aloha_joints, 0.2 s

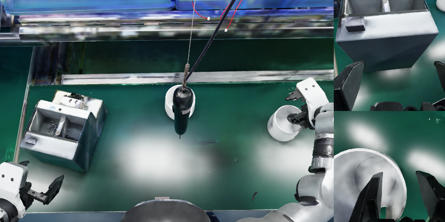R joints -49 -61 20 42 10 46 64, 326 -338 49, 37 18 -91, 43 -90 -1, 39. L joints 18 39 69 -48 -16 73 -81, 166 269 140, 74 -33 -59, -39 -92 3, 81. Camera 15 1 868, 37 0 -93, -1 -100 0
[0.309, 0.684, 1.209, -0.840, -0.273, 1.281, -1.408, 1.00, -0.847, -1.071, 0.349, 0.729, 0.172, 0.806, 1.111, 0.48]

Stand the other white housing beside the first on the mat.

[0.309, 0.684, 1.209, -0.840, -0.273, 1.281, -1.408, 1.00, -0.849, -1.076, 0.348, 0.719, 0.175, 0.817, 1.114, 0.49]
